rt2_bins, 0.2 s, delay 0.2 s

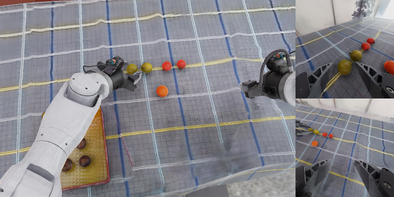R 416 -322 173, 56 15 -82, 26 -97 0, 60. L 586 5 28, 58 -58 -57, -71 -71 0, 54. Camera 89 15 901, 40 -5 -92, -13 -99 0

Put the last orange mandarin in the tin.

0 128 128 128 128 128 128 59 108 113 140 147 148 128 72
